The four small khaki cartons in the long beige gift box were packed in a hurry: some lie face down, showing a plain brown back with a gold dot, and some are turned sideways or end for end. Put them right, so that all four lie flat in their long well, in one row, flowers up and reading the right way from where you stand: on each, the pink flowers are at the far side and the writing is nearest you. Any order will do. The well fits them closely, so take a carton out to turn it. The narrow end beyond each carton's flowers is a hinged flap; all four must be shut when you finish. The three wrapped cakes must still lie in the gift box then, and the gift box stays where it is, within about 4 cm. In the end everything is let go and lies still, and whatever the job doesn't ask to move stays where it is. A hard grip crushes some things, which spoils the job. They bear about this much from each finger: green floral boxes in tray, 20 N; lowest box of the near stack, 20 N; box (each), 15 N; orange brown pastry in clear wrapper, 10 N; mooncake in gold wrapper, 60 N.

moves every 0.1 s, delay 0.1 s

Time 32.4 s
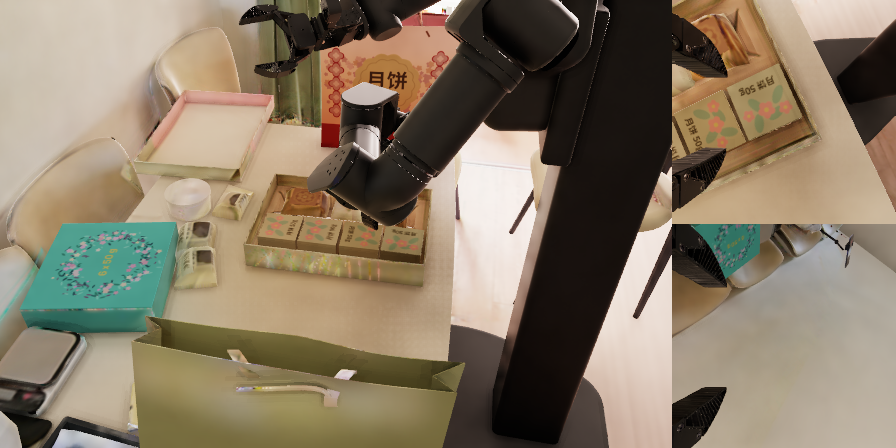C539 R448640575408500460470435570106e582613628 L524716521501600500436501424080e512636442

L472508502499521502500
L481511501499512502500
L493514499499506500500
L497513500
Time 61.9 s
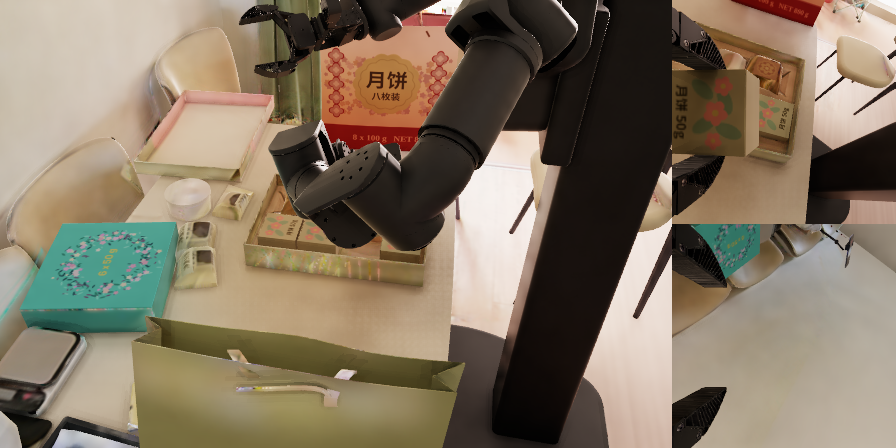C539 R448640575408500460470435570105e582613628 L513696501535581547516545412086e517613399

L499489485499468475500
L499492488497468476500
L502492495496469476500e521491484
L502495496495469476500e519491486
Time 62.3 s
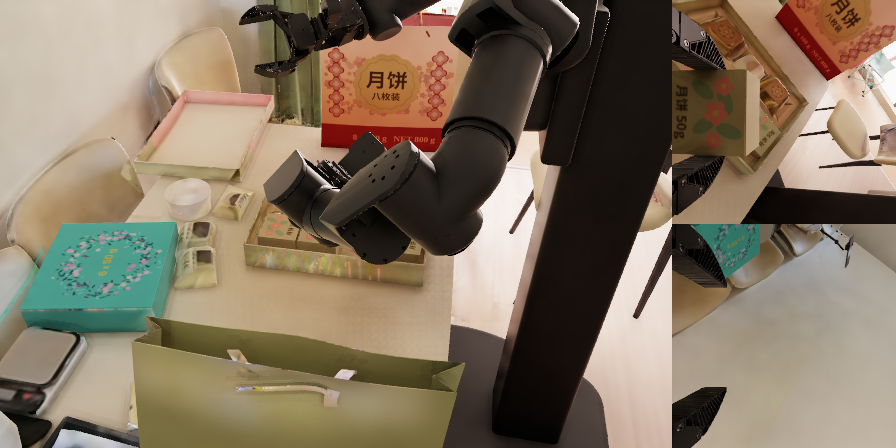C539 R448640575408500460470435570105e582613628 L512691495536568564568528432086e525607390

L504495500494469477500
L503497500493469477500
L504497504493469477500
L503500504492469477500
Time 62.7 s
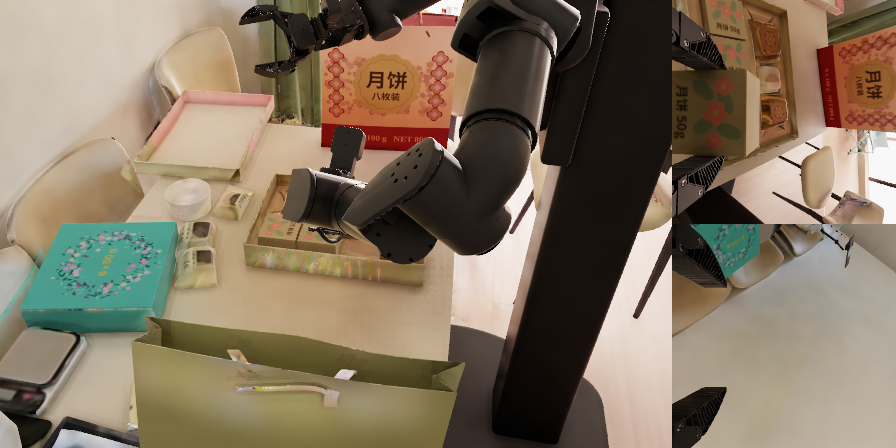C539 R448640575408500460470435570105e582613628 L511690495526564572596494471086e530603386

L504501507492470477500
L502502508491469478500
L502504512490470479500
L503505514489471479500
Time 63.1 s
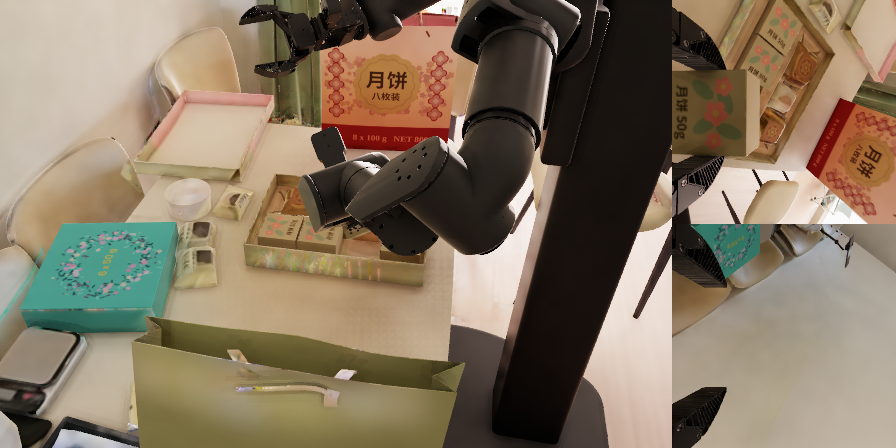C539 R448640575408500460470435570105e582613628 L511691498512568572590462520086e530604386

L503507517488471481500
L502510518487471482500e499532517
L503514519486474484500e499540524
L503516521484475485500
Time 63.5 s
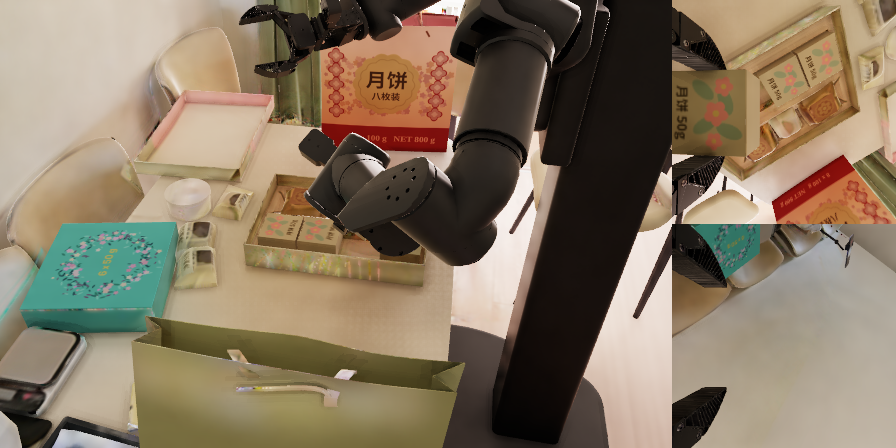C539 R448640575408500460470435570105e582613628 L512695504503580561560450563086e528614392

L503519524481478488500
L503521526479480490500
L505526531475485493500
L504530533471489496500
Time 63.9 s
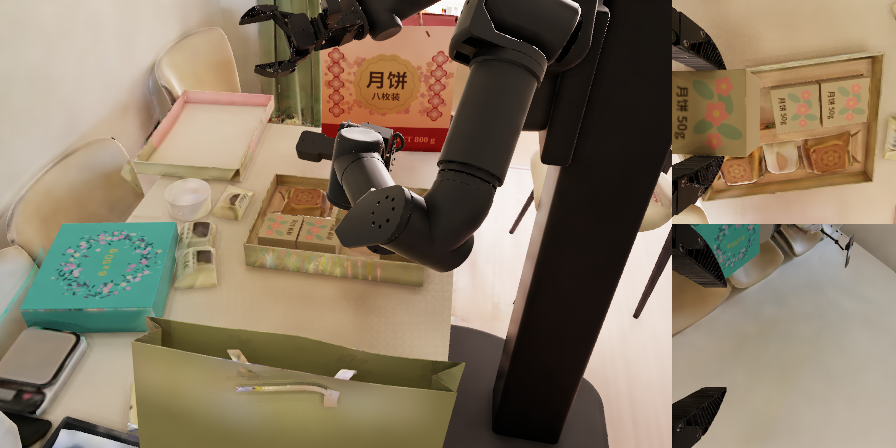C539 R448640575408500460470435570105e582613628 L512704512500594533529469591086e527631410

L504530531476494498500
L503531523481497499500
L500527509489498500500
L500519504497500500500e488496512
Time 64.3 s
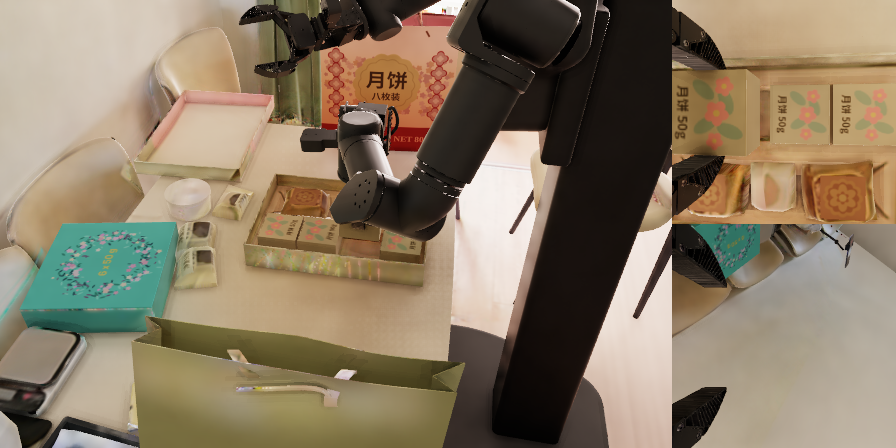C539 R448640575408500460470435570105e582613628 L514716522500600502520498598086e523643437

L499511498e488494501
L497503498
L499500500
hold
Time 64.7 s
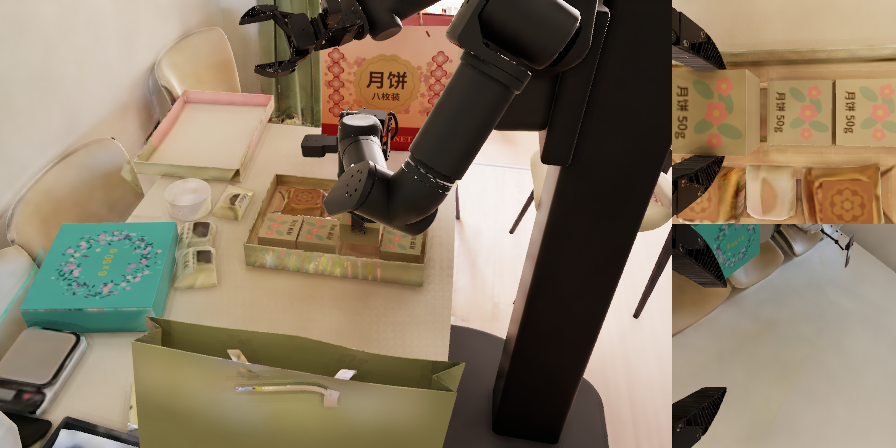C539 R448640575408500460470435570105e582613628 L514720522500600500520500598086e521642439

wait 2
L499503500
L498506500
L499507500
L500507500e491495502
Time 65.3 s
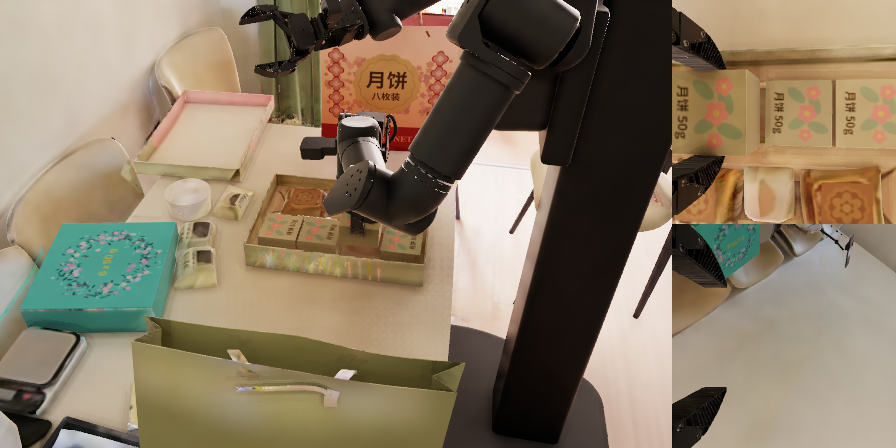C539 R448640575408500460470435570105e582613628 L513721522500600500520499598086e520642439

L500506500e489493501
L498506498
L499507499
L500507499
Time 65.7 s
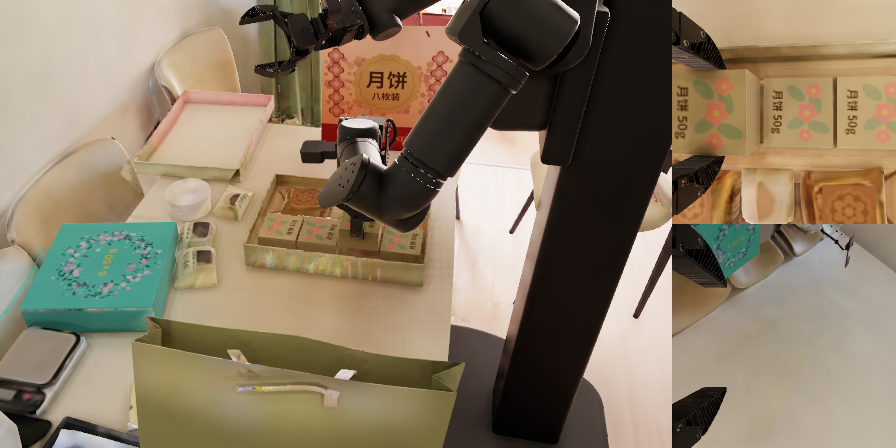C539 R448640575408500460470435570105e582613628 L513724522500600501520499598086e518640440

L500507500e493496503
L500508500e491495503
L498506499
L499506500
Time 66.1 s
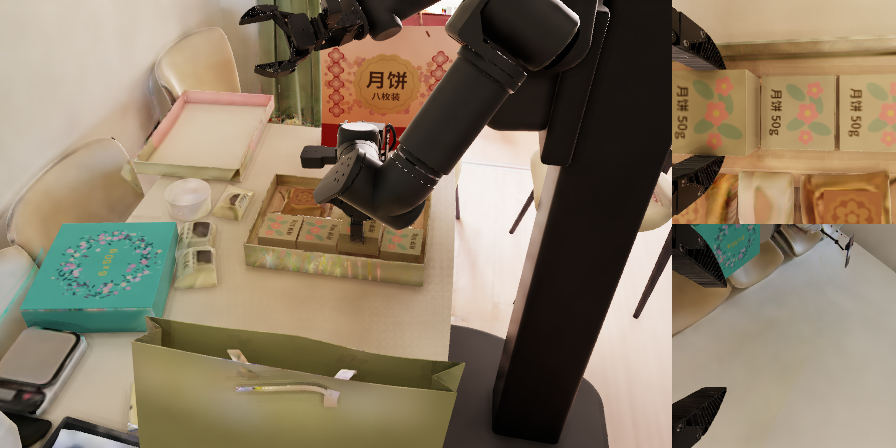C539 R448640575408500460470435570105e582613628 L513727522500600501520499598086e516639441

L500507501
L500507500
L501507499e494496503
L501507500e494496504
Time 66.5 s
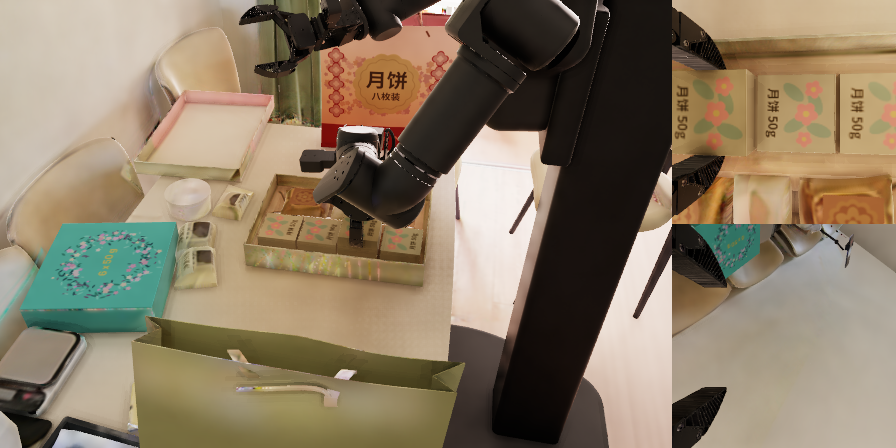C539 R448640575408500460470435570105e582613628 L513729522500600501520499598086e516639441

L499506500
L500506500
L500507500
L500507500
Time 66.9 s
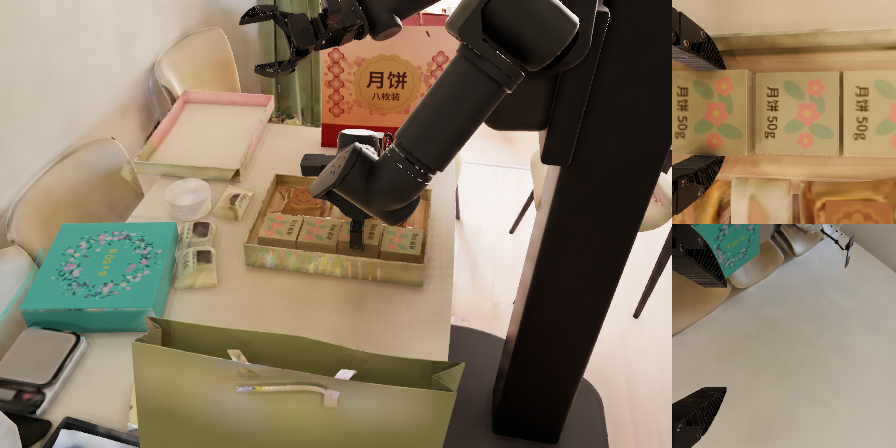C539 R448640575408500460470435570105e582613628 L513732522500600501520499598086e515639442

L501507500
L502507500
L502505500e496498503
L502502500e496497502
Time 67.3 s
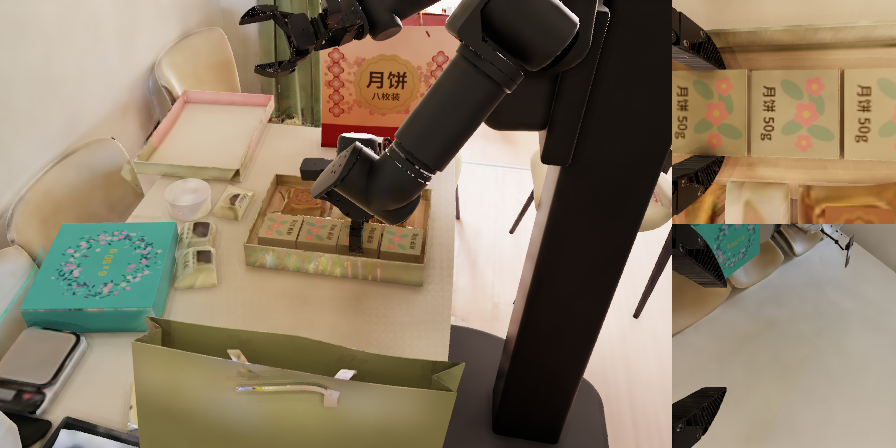C539 R448640575408500460470435570105e582613628 L513734522500600501520499598086e515639443

hold
hold
hold
hold
L500500501500499500520
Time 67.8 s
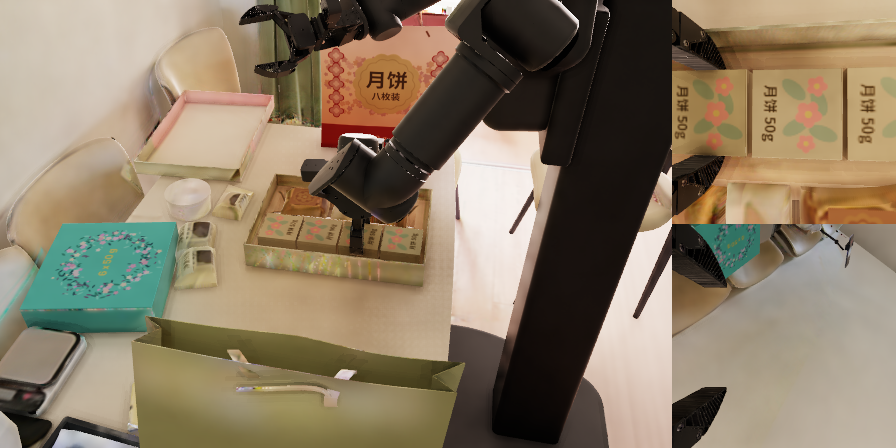C539 R448640575408500460470435570105e582613628 L513735522500600500520500598086e514638444

L500499500500499500520
L501493500500500500517
L501487500500500500508
L499471500
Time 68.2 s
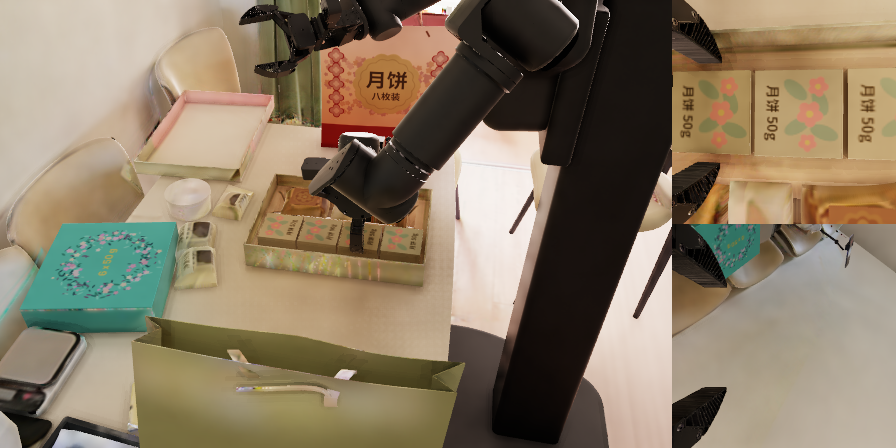C539 R448640575408500460470435570105e582613628 L514732522500600500520500598106e514637441

L498457499502499500500
L498446494509500499500
L499442487513500498500e492477449
L498446483514499498500e495474448
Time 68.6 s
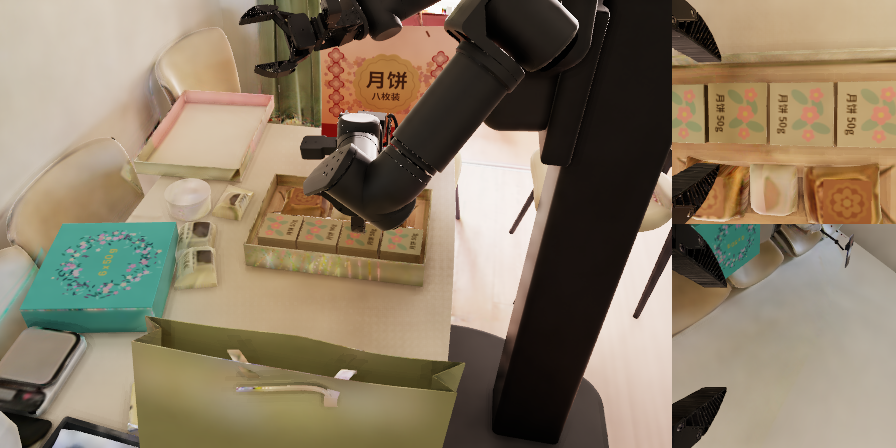C539 R448640575408500460470435570105e582613628 L514716520502600507520493598106e512634433

L499450487513500499500
L499466490509500499500
L499478495506500500500
L499490497
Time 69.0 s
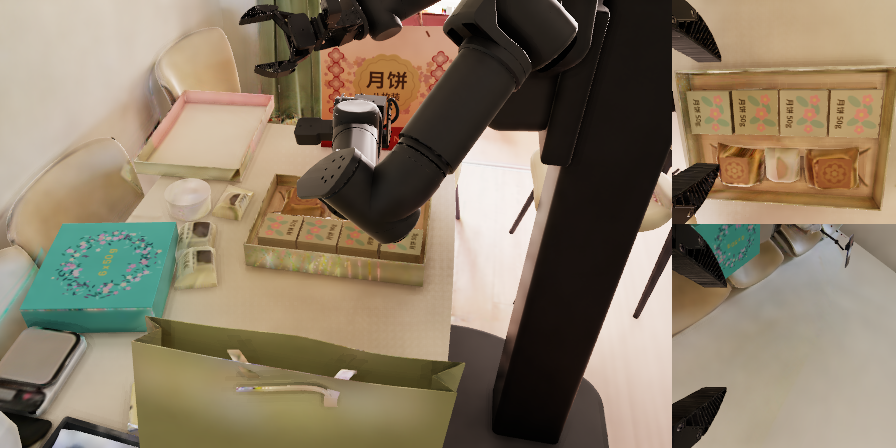C539 R448640575408500460470435570105e582613628 L514699515505597522519477595106e511626417

L499496499
hold
hold
hold
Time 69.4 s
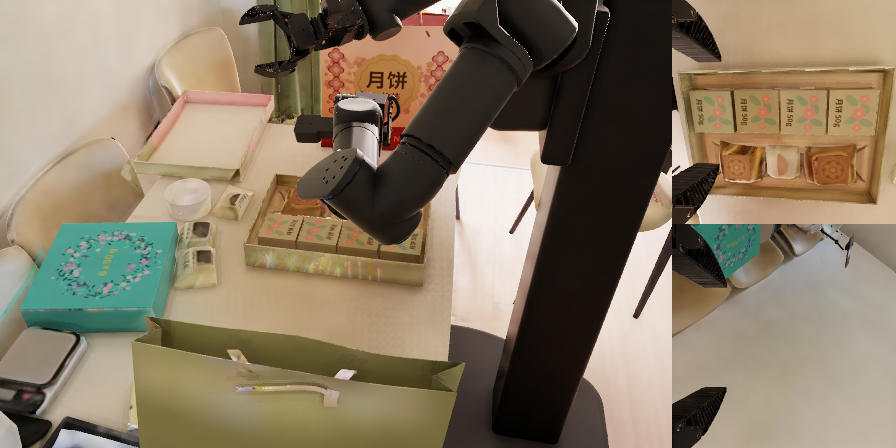C539 R448640575408500460470435570105e582613628 L514697515505597524519476595106e511625415

hold
hold
hold
hold
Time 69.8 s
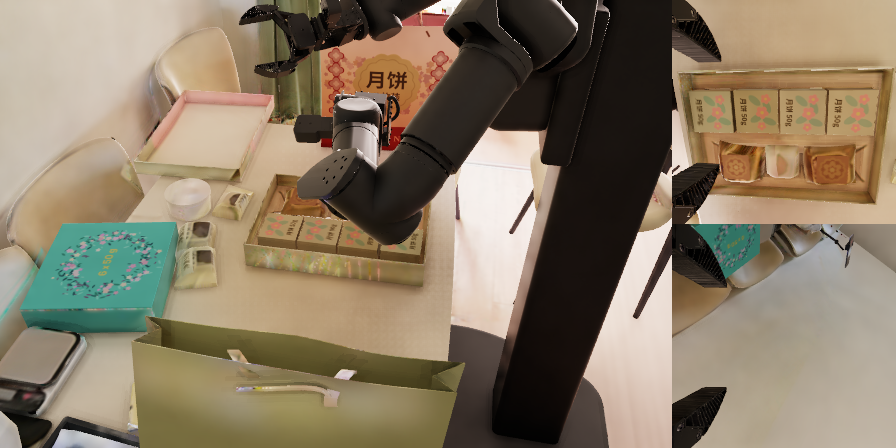C539 R448640575408500460470435570105e582613628 L514697515504597524519476595106e511624415

hold
hold
hold
hold
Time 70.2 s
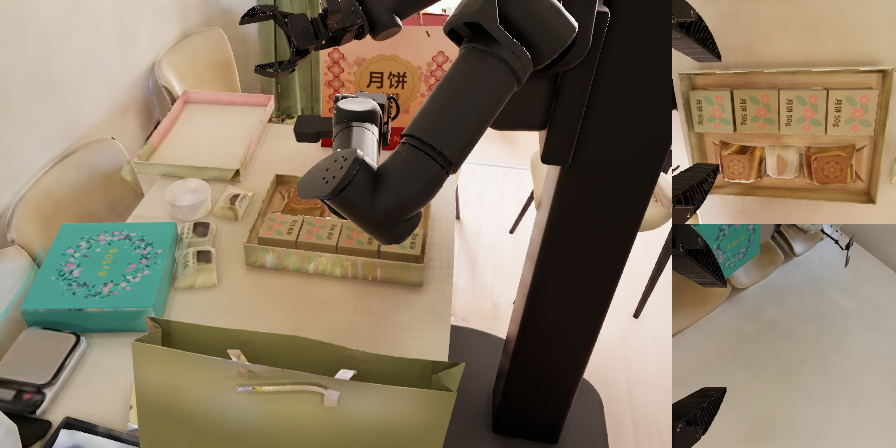C539 R448640575408500460470435570105e582613628 L514697515504597524519476595106e511624415

hold
hold
hold
hold
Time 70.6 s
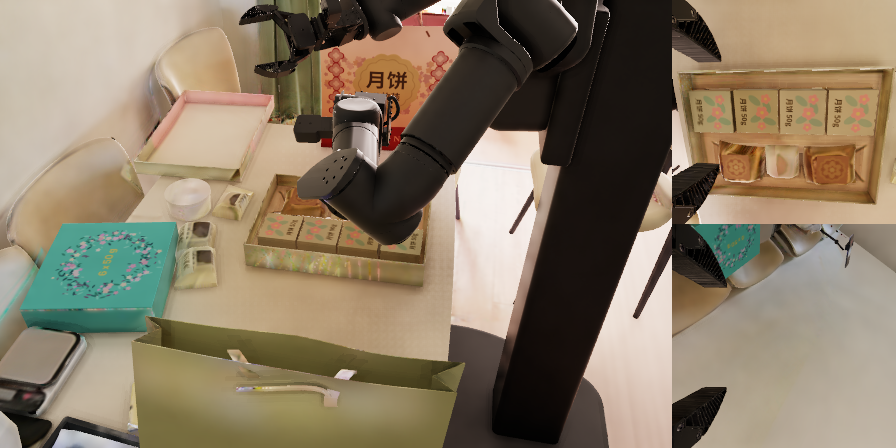C539 R448640575408500460470435570105e582613628 L514697515504597524519476595106e511624415

done
